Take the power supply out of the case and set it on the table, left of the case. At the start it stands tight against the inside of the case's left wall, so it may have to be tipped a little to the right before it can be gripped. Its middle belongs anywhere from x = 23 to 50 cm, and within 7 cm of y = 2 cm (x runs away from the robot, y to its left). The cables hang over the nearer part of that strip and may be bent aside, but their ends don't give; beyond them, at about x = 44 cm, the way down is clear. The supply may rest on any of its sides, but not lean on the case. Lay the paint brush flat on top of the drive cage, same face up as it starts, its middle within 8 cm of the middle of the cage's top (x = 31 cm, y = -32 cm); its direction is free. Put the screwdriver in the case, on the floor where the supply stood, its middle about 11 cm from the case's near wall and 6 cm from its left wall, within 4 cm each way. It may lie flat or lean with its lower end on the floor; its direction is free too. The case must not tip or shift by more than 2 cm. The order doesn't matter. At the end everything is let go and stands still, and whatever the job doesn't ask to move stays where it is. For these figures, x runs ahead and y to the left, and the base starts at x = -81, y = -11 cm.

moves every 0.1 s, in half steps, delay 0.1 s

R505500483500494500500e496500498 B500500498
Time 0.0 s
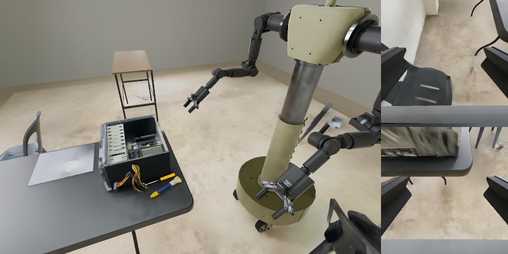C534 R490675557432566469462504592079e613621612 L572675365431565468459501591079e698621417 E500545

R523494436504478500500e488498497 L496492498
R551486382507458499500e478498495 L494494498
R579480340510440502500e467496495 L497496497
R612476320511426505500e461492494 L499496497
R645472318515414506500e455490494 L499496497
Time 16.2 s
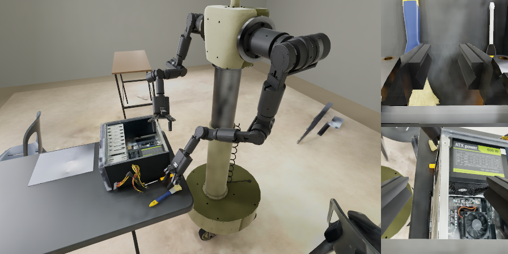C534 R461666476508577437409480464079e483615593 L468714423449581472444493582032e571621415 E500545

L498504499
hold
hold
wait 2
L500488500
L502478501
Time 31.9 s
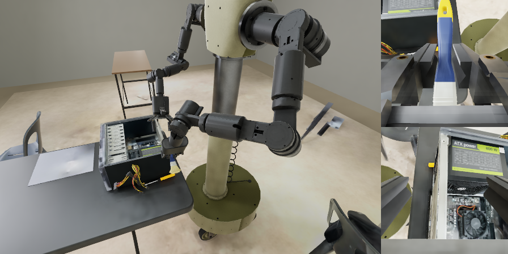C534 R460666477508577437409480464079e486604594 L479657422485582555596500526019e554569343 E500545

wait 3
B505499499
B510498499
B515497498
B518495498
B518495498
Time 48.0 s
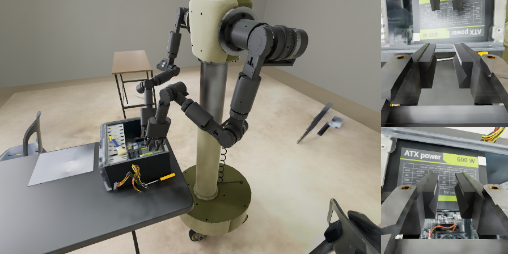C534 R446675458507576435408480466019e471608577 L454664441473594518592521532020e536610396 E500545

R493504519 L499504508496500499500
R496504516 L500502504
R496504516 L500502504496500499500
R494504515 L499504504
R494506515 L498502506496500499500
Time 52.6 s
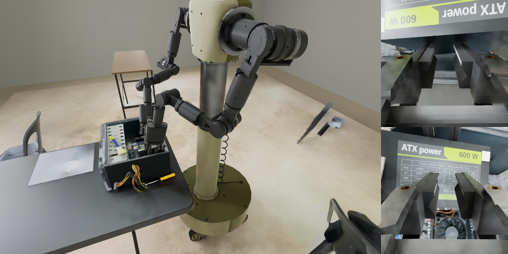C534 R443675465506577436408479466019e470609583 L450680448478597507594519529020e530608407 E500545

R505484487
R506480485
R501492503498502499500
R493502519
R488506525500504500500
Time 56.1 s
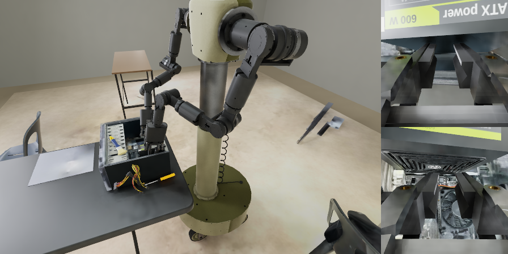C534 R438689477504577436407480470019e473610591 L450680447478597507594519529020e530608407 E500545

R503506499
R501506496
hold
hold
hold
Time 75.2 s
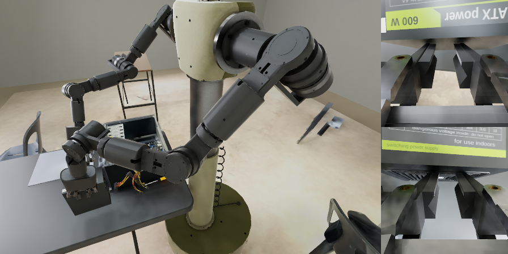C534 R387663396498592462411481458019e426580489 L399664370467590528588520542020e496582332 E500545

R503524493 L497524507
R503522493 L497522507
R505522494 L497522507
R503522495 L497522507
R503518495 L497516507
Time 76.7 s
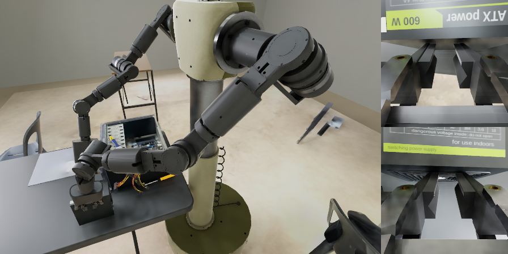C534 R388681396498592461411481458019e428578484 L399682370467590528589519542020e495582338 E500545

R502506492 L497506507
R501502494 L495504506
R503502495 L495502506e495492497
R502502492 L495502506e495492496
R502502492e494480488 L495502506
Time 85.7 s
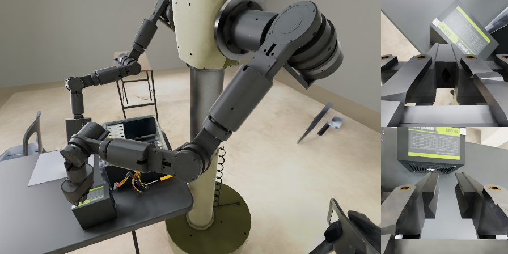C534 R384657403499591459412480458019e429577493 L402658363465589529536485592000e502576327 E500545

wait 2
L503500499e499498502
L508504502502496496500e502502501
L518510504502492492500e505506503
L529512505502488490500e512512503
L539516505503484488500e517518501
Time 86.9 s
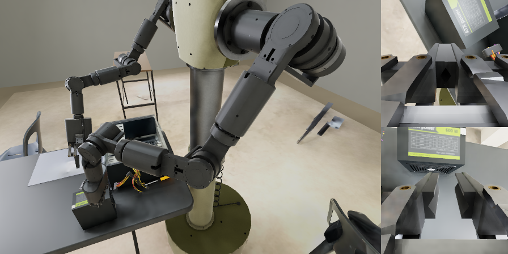C534 R384657403499591459412480458019e429577493 L420666365476594524504476597000e510583329 E500545

L571520500500466480500e536528508
L576518498500464482500e539528507
L574516498500462482500e541528506
L578516495498462481500e540526510
L576510494497458483500e541526511
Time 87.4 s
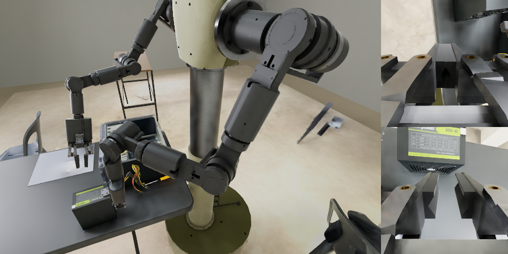C534 R384657403499591459412480458019e429577493 L440670365486597517464479591000e520591331 E500545

L575506491496458485500e542524509
L576504489495458487500e542522509
L572502488495456487500e542520509
L570500487495458487500e540518510
L566496487494460488500e540516510
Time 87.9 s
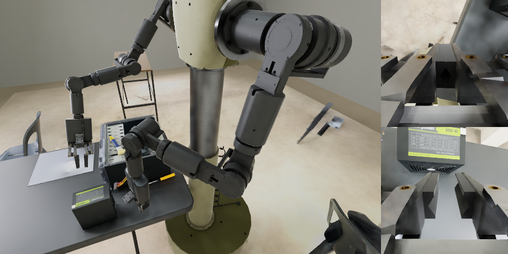C534 R384657403499591459412480458019e429577493 L459671362493599509428489568000e531597333 E500545

L561496487495460491500e538514509
L559496488494464493500e539512507
L553494487494468493500e532510506
L547494489496470494500e528508507
L539494492495474496500e525506508
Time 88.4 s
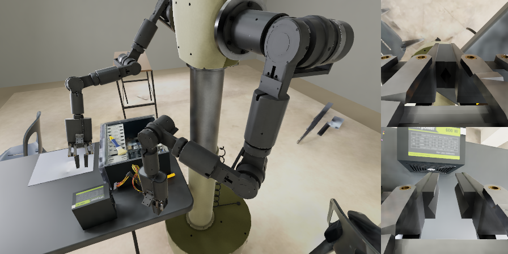C534 R384657403499591459412480458019e429577493 L474670359499600502408498540000e539600335 E500545

L533494491495480496500e520506505
L523494493498486499500e514502502
L512498497500492500500e511502501
L504500500e502500501
hold
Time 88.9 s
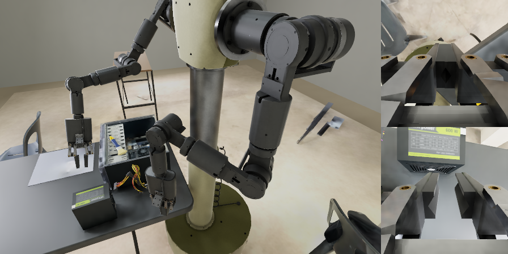C534 R384657403499591459412480458019e430577493 L479669357500600501404500529000e543601336 E500545

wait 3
B498498495
B496495489
B494493484
B492491481
B492491480
B492491479
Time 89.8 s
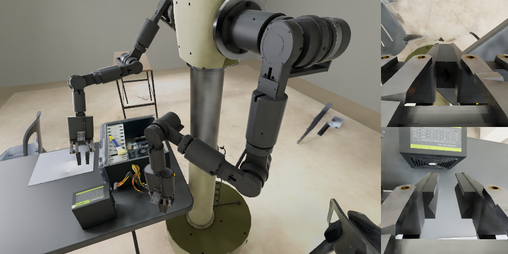C534 R383657409497591459410480461019e431577498 L477669361500600500405500532000e540601338 E500545

B492491479
B491491479
B491490479
B491490480
B491490479
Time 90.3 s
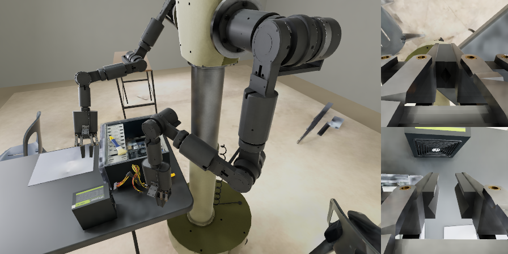C534 R382657421495591459408480465019e435577507 L474669368500600500407500536000e536601342 E500545

B491491479
B491491479
B491491479
B492491479
B492491480
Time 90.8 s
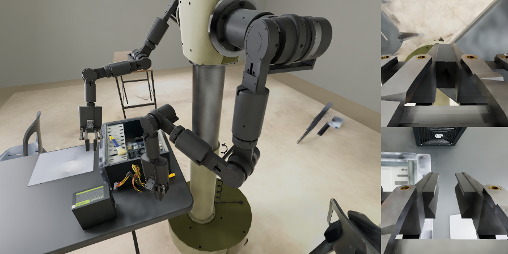C534 R382657432493591460407480470019e439577515 L471669375500600500409500541000e532601345 E500545

B492491479
B491490479
B491490479
B491490479
B491490479
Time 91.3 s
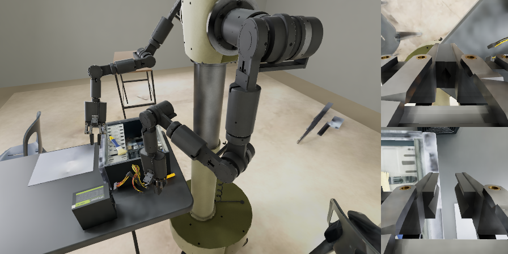C534 R383657443491591460405480474019e444577524 L468669381500600500411500546000e528601349 E500545

B491491480
B491491480
B492491479
B492491479
B492490479
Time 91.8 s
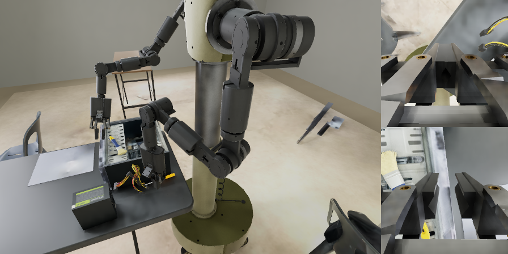C534 R384657454489591460404480479019e449577532 L466669388500600500413500550000e524601353 E500545

B492490479
B491490479
B491490479
B491491479
B491491479
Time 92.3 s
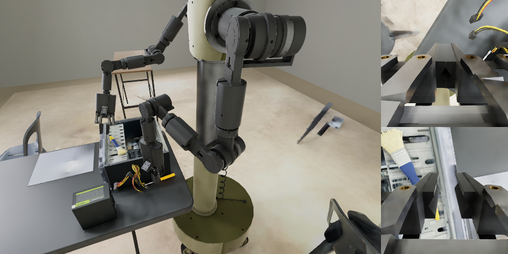C534 R385657466487591461403480484019e454577540 L464669396500600500416500554000e520601358 E500545

B492491480
B492490480
B492490479
B492490479
B491491479
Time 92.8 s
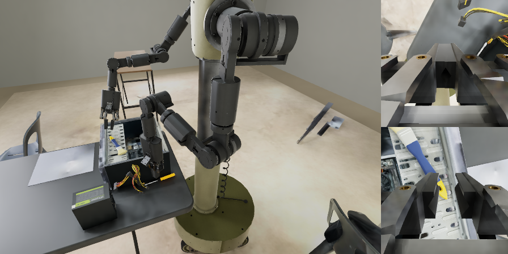C534 R387657477485591462403480489019e460577547 L463669403500600500419500558000e517601362 E500545

B491491479
B491491479
B492490479
B492490479
B494492485
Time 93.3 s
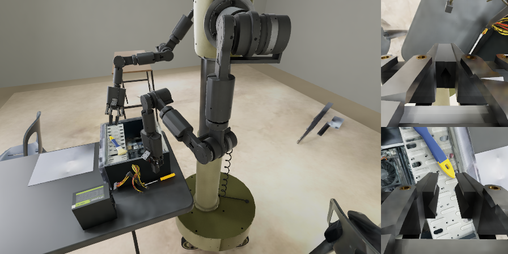C534 R390657488483591462402480494019e466577554 L462669410500600500422500562000e514601366 E500545

B496495491
hold
hold
hold
hold
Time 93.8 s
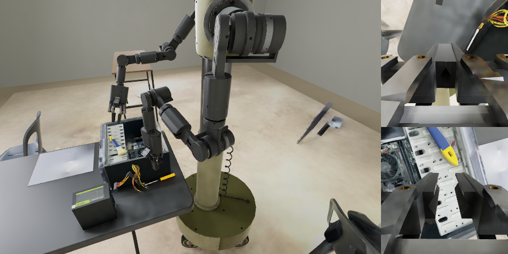C534 R391657492483591463402480496019e469577557 L461669413500600500423500564000e512601368 E500545

hold
L500504502e502500500
L501514512504492500500e508500498
L503530526510480502500e516502495
L505544534514472503500e526504491
L508552542518466501500e530504491
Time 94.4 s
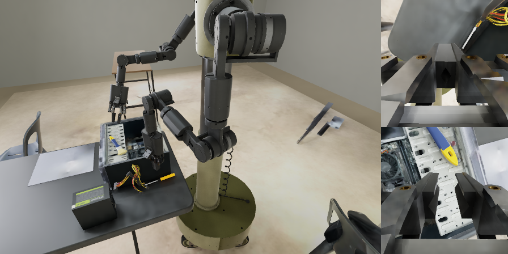C534 R391657492483591463402480496019e469577557 L462675418498600507415495553000e516602367 E500545

L510558548520462499500e534504489
L512562549522458499500e538504490
L514562549524454497500e543504486
L520562545526452495500e545502486
L520554541524452495500e545500486
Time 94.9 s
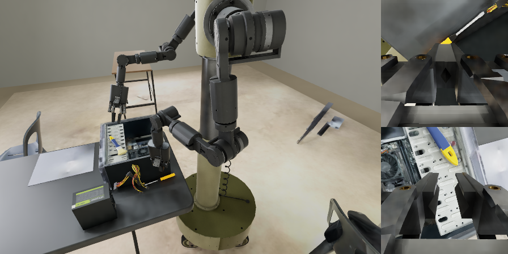C534 R391657492483591463402480496019e469577557 L465691431493596527401490511000e525603365 E500545

L519548535522454495500e541500488
L519544529522458493500e539498488
L519534523520462493500e532498489
L515526517516468495500e528498491
L514520509512478496500e522498493
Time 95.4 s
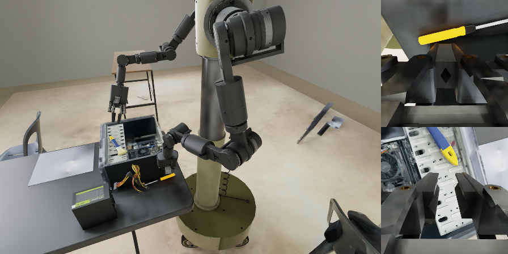C534 R391657492483591463402480496019e469577557 L470702439486590541404498471000e534603362 E500545

L508510504506488498500e512498496
L504502502e502498498
L500500500
hold
hold
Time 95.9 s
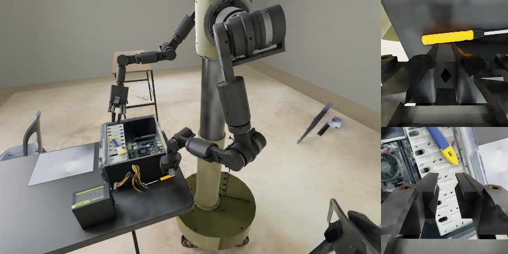C534 R391657492483591463402480496019e469577557 L471703439484589543406500465000e537603363 E500545

hold
L498506504492500496500
L496512506484500493500
L494510508484502495500e499510568
L494508508486502495500e505508576
L496506510488498493500
L496506506488498495500
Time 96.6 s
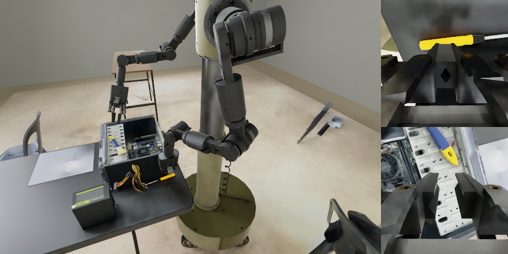C534 R391657492483591463402480496019e469577557 L470707440490595530406501466000e535604375 E500545

L494506506488500495500e496500556
L496506506490502496500e498498558
L496506506492500498500
L496504506492500498500
L498504502490500498500
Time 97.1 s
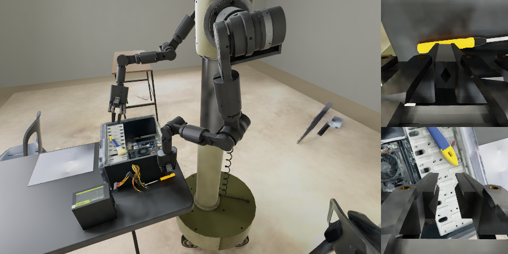C534 R391657492483591463402480496019e469577557 L469709441493598521406501466000e532604386 E500545

L496504504492500498500
L496504504492500498500
L496502504e495496524
L498502502e501496516
L498504502
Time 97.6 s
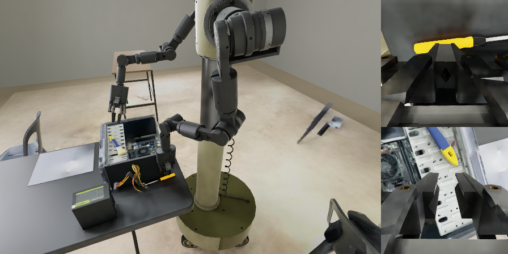C534 R391657492483591463402480496019e469577557 L468710441495599515406500466000e529604391 E500545

L500506502
L498504502
L498506502
L498506502
hold
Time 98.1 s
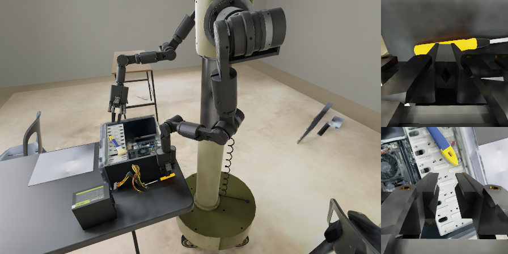C534 R391657492483591463402480496019e469577557 L469712442495599515406500466000e529603392 E500545

hold
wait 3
L500506500502500500500
L500514500
L500510500
L500504502
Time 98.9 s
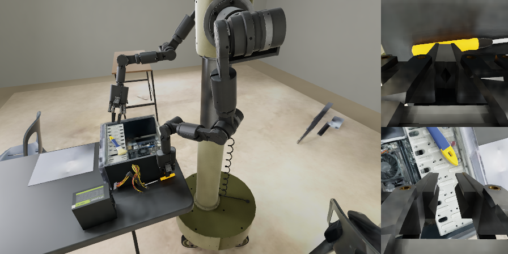C534 R391657492483591463402480496019e469577557 L468714442495599516406501466000e528603392 E500545

L500504500
hold
L500502500
L500504502
L500502498
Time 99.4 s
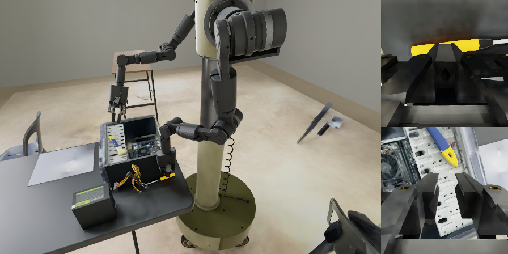C534 R391657491483591463402480495019e468577557 L468714442495599516406501466000e528603393 E500545

L500502496496498498500
L502502494494498498500
L504500492492500498500
L507500488490500498500
L505500488492500498500
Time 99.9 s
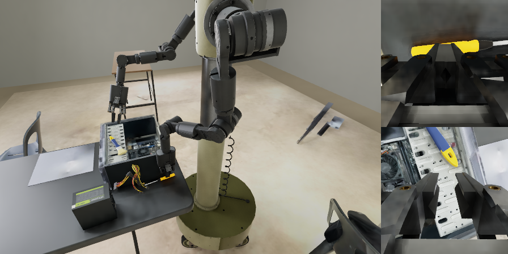C534 R391657491483591463402480495019e468577557 L469714441496599511406500465000e526603395 E500545

L504502490492500496500
L504502490490500496500
L502492494
L502484496
L500490500504500502500
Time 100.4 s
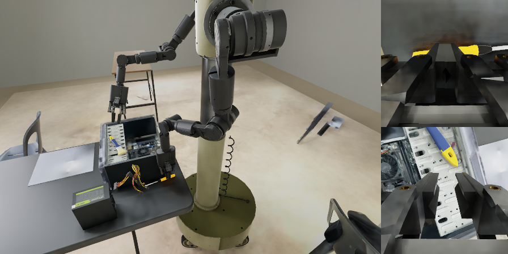C534 R391657492483591463402480496019e468577557 L470713439499600505407501464000e525602396 E500545

L498496506506502502500
L498498506506502502500e512500501
L498498508506500502500e512500501
L500500506
L498500504504500502500
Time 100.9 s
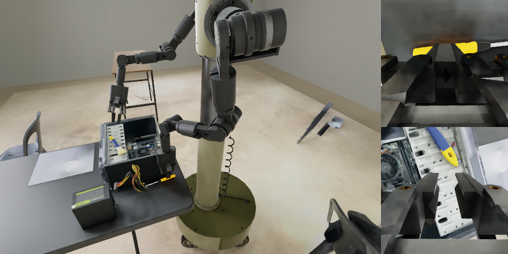C534 R391657492483591463402480496019e468577557 L469713440497600509406501465000e528603395 E500545

L496498506506500502500
L498498506508500502500
L498498506508500502500
hold
hold
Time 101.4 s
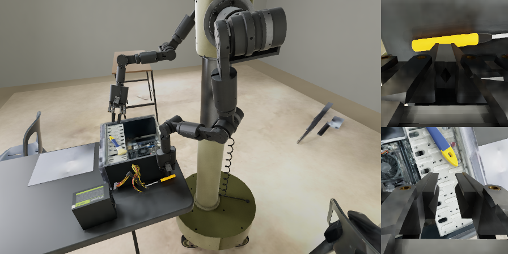C534 R391657492483591463402480496019e468577557 L469712442495599515406501465000e529603394 E500545

hold
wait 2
L500504500498502500500
L500508498496502500500
L500506500
L498504502
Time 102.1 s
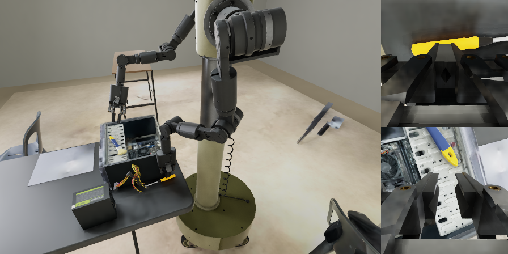C534 R391657492483591463402480496019e468577557 L469714441495599513406500466000e529603394 E500545

L498504500
hold
L500502500
hold
L502502498496500498500
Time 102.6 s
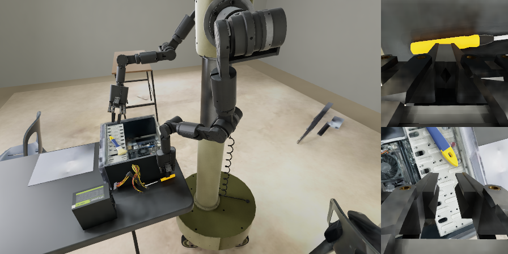C534 R391657491483591463402480495019e468577557 L468714442495599514406500466000e528603394 E500545

L502502494490500498500
L505500488492500498500
L507500482494500498500
L509502482
L509502484496500498500
